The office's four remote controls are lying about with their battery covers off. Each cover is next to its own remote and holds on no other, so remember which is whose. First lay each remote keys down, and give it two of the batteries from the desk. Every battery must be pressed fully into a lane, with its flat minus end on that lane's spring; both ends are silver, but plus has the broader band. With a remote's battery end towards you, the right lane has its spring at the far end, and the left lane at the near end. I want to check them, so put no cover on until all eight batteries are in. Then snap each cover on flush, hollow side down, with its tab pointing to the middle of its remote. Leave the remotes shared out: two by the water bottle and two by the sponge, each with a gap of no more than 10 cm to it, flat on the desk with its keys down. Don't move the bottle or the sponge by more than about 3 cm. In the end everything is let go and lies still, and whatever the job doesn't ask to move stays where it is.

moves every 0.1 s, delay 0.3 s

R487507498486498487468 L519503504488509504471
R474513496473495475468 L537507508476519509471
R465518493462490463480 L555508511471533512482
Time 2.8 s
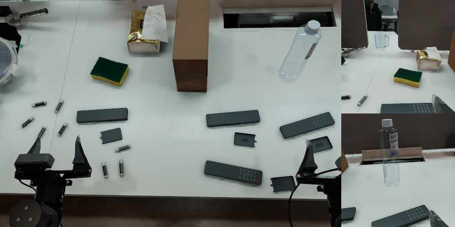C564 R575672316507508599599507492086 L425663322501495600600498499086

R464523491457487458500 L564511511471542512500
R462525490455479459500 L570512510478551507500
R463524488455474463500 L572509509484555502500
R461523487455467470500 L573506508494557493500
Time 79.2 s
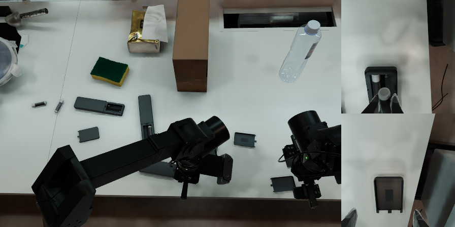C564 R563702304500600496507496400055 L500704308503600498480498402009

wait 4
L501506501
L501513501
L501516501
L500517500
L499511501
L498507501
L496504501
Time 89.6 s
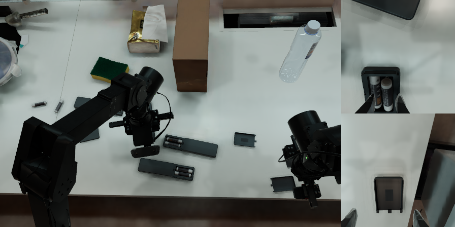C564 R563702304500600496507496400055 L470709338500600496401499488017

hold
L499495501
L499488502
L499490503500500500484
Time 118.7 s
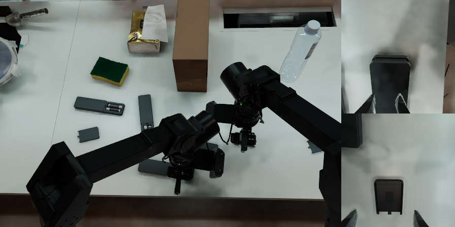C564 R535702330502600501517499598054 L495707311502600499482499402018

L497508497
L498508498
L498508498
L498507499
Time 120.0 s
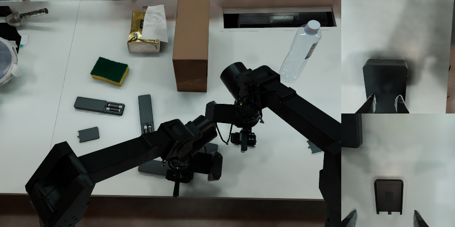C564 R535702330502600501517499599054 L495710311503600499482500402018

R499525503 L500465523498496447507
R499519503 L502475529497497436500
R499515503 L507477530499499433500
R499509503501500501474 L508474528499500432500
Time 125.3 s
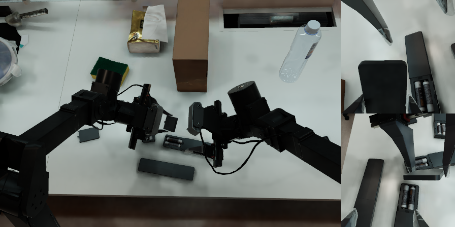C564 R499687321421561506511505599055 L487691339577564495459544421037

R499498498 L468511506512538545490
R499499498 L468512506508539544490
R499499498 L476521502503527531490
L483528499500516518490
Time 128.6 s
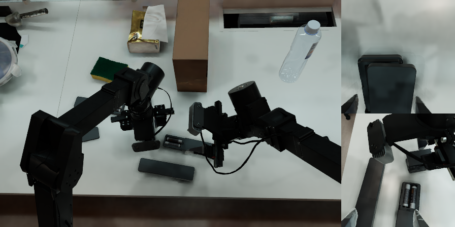C564 R499687320421561505511506599055 L470710342498600495401498489050

L502507493500500500471
L503509500500500499477
L502509501501499499487
L499511497
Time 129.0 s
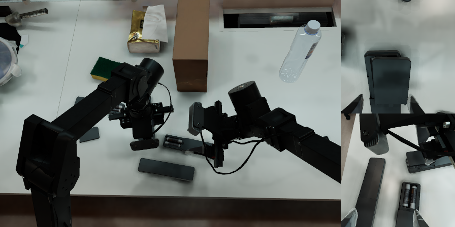C564 R499687320421561505511506599055 L470707340498600495401498490025

L498510495
L498508496
L499511496
L499514496
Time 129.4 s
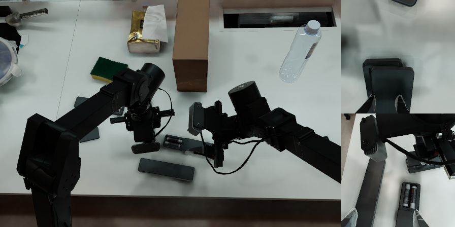C564 R499687320421561505511506599055 L470709340499600496401499490018

L499513496
L499512496
L499512496
L499512496
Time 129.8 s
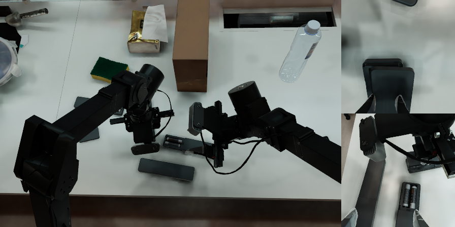C564 R499687320421561505511506599055 L470709340500600498401500490018

L499512496
L499512496
L498512496
L498512496
L499506498
L500501500
L501502499
L502503498
L503503498499498500500
L504503499
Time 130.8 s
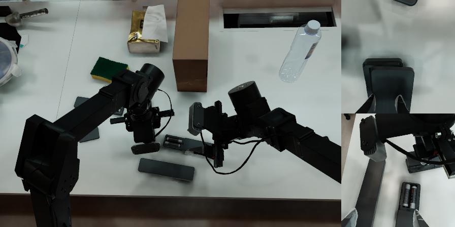C564 R499687320421561505511506599055 L471708340499600496401499490018

L505503498499497500500
L505503498
L504503498
L504503498499498500500
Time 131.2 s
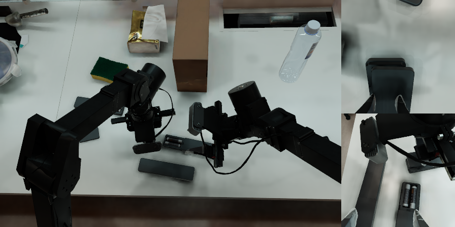C564 R499687320421561505511506599055 L472708340499600497401499488018

L504503498
L503503498
L502503499
L501503499
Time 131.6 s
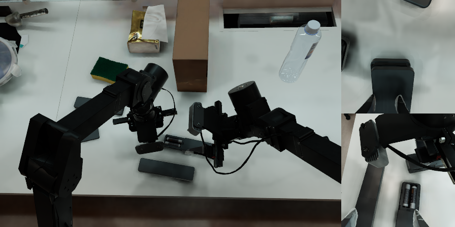C564 R499687320421561505511506599055 L472709340499600496401498486018

L501503499
L501502499
L501502499
L501502499
L500499500
L500496500
L500492500
L500488500
L495489501500501500500
L491491501500502500500
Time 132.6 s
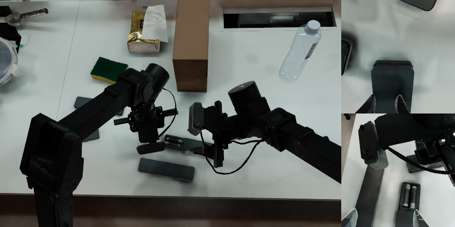C564 R499687320421561505511506599055 L473708340499600495401498486018

L494497503
L497502504
L500504502
L499505499
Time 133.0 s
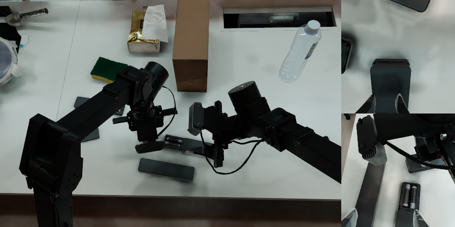C564 R499687320421561505511506599055 L472707340498600494401498487018

L498504498
L498503498
L497503497
L497503496
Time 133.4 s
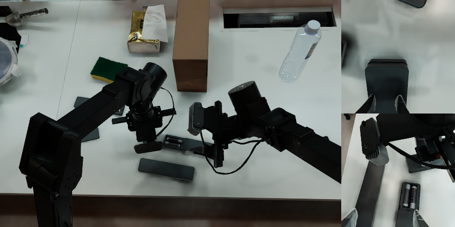C564 R499687320421561505511506599055 L471709340499600495401498487018

L497506496
L498508497
L498508497
L497507496
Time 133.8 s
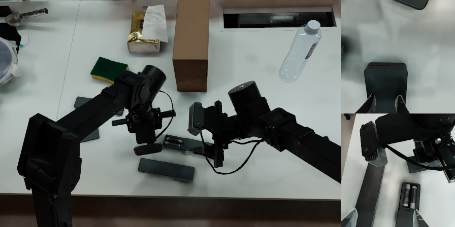C564 R499687320421561505511506599055 L471710340500600497401499487018

L497507497
L497507497
L497507496
L497507497
L498507497
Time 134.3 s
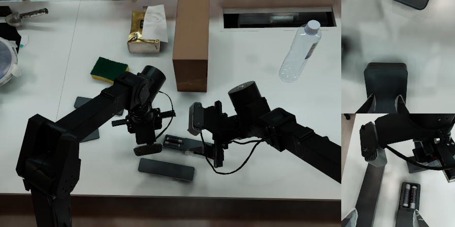C564 R499687320421561505511506599055 L471710340500600497401500487018

L497507496
L494488496498497501500
L491468496498494501500
L470465495498473501537
L454468498501453500537
R492503494499501486500 L442482498501441500524
R485506489498502472500 L443489497500439500506
R479511483497503457500 L445491498501439500500
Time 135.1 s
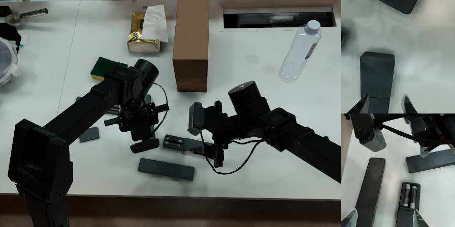C564 R499687320421561505511506599055 L463701339501600495409499460049

R482517481496506448500 L446491498501439500500
R485520479496508446500 L447492498501440500500
R490520479497509447500 L449493498501442500500
R500525487499507462500 L465506498501459500500
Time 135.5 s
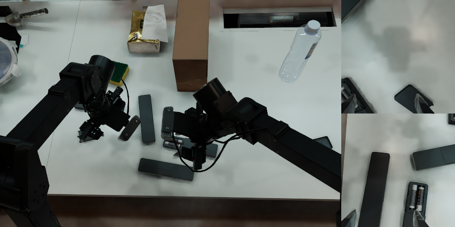C564 R488688316453588503512503599055 L441699340503600497462498407054

R509529492500505476500 L480517499501475500500
R510517501501504489500 L493513501501489500500
R506505505502503496500 L498504503502496500500
R503499503 L499497503
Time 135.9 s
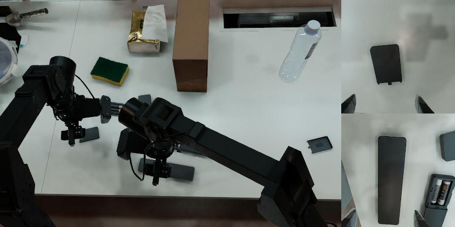C564 R483697309500600499517501598055 L426701340503600498517497401054

R503499502 L499497502
R503499502 L499497501
R503499503 L499497501
R503499502 L499497502
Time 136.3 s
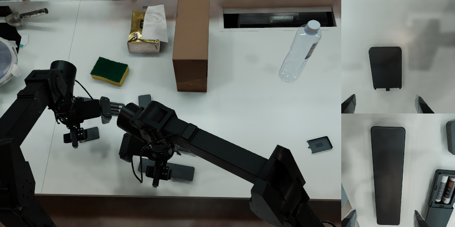C564 R484698309502600500519499598055 L426703340503600498520497402054

R502499501 L500498501
hold
hold
hold
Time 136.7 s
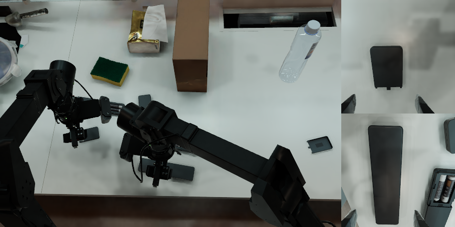C564 R485698310503600501520498598055 L426703340503600499520498402054

hold
R499514499 L500510501500499500500
R497528497 L499520501500498500500
R495535498500501500500 L499526501
R493535499 L499527500
R495529500 L500522501
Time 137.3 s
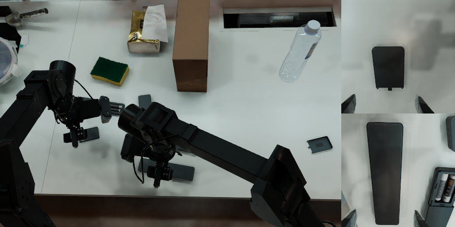C564 R485702309504600501520499598055 L426705341503600500521499402054

R497522500 L500518501
R497513500500500501473 L500512500500499500474
R498509500500500500473 L500508499499499500474
R498504500500500500484 L500504500499500500484
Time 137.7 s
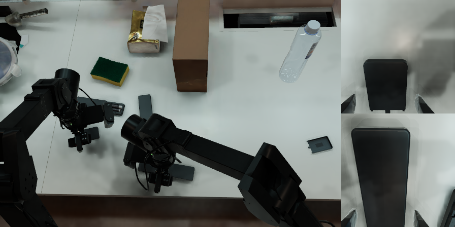C564 R484712309504600501521498598055 L426713341503600500522499402054

R499503500500500500491 L499502500500500500492
R502483502500499500491 L503481500500495500492
R506463505500498500491 L508460499500491500492
R529463522500493500490 L528459496499468500490
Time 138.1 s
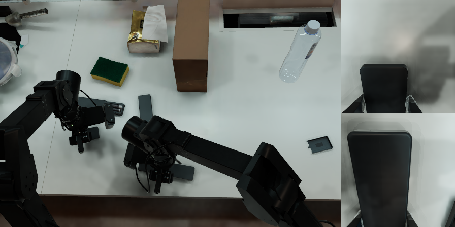C564 R484713309503600501521498598038 L426713341504600499522499403037

R549475538500488500490 L547473492498448500490
R562494548500485499490 L556490489497435500490
R562502548500482499490 L554494491498431500490
R557503545500481500490 L553496493499430501490
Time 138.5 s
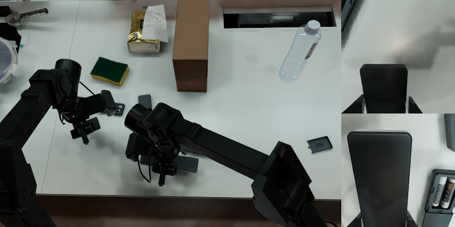C564 R493701316502600501516499599038 L435701341504600502552499415037

R556502546500481501490 L553497493499429501490
R558502547500481501490 L553498493499429501490
R558503547500481501490 L554497493499430501490
R557506546500481501490 L552497494498429502490
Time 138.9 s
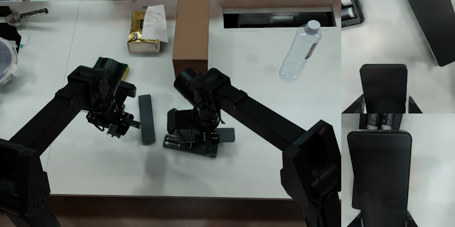C564 R519702333503600500499500600038 L456698338502600503598498481037

R557509544499481500490 L552498494498429502490
R540521530499485500490 L551500493499430502490
R523532517499489500490 L550502493499432503490
R504529506499493500490 L532515495499451503490
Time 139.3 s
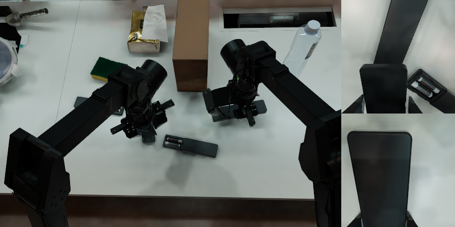C564 R543703351501600501480499598038 L477697335500600502579498561037

R499520503500496501490 L515529497499469503490
R498510502 L503523500500485503490
R499506501 L500511503501494502490
R499504500 L498502502
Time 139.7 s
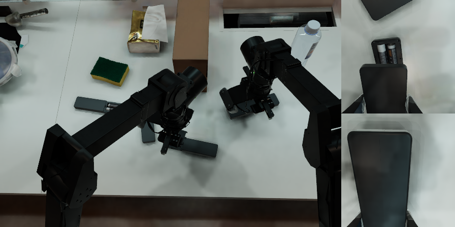C564 R549712355502600501471500596038 L492701330498600500529501596037

R499504500 L497502501
R499504500 L497502501
R499504500 L496502501
R498504500 L497502500
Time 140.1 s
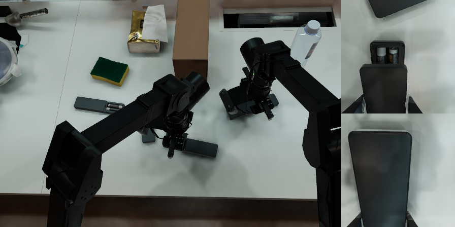C564 R549713355502600501471500596038 L492703331497600500524500597037

R498503500 L498501500
R499503500
R499503500
R498503500
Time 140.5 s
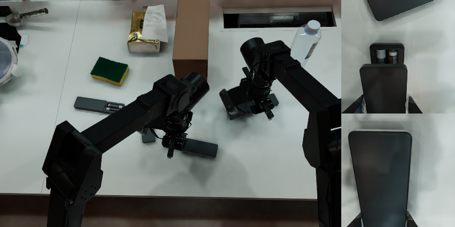C564 R549713355502600501471499596038 L492703331496600501524500597037

R499503500499500501517 L497510500
R499502500499500501517 L494520500499502500490
R501482498499503500513 L496518501
R503461498500506499500 L500511502
R514459490499528499500 L503504501
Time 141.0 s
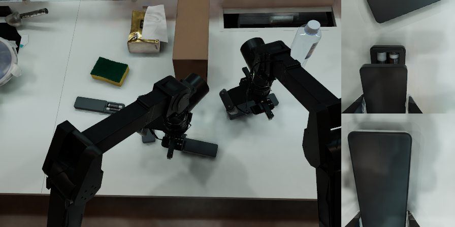C564 R549713355500600501470499595051 L490707331495600500524501597037

R525466483500548499500 L502502500
R532481480499561499500 L501502500
R532490480499563499500 L501502500
R530492482501563499500 L501503499
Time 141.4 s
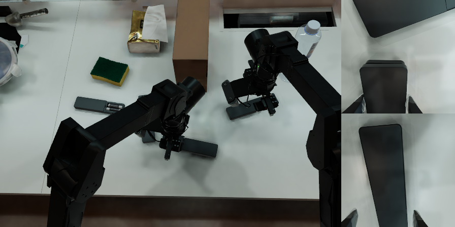C564 R552702353501600501497499600053 L489710332495600500524501597037

R529492484502564499500 L501504499
R529492485502564499500 L501503500500500499514
R530492484501564499500 L501503499500500500514
R530492483501564499500 L501502499500500500511
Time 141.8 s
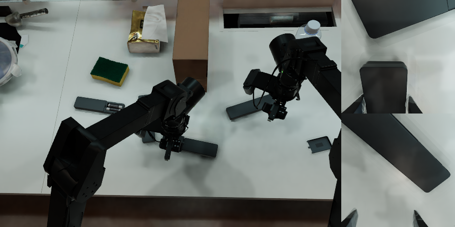C564 R561700345503600498568500574053 L489710332495600500524501597037

R529492484501564499500 L501499500
R529493484501563499500 L501486500
R529493484501563499500 L501472500
R530493483501563499500 L499479500500501499488
